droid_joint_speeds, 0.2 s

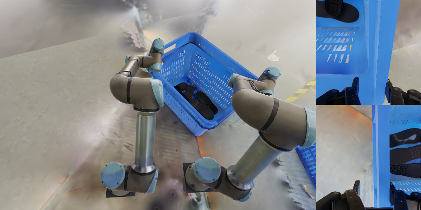R joints -119 -110 -106 -53 92 29, 437 -604 464, 4 3 -100, 84 54 5, 49. L joints -99 -136 -71 -41 104 -39, 825 22 477, 40 18 -90, -54 84 -7, 45. Camera -154 12 1458, 52 -2 -85, -5 -100 -1

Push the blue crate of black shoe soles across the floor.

[-0.04, 0.02, -0.02, -0.01, 0.02, 0.02, 0.46, -0.03, -0.05, 0.08, -0.01, 0.01, 0.03, 0.49]
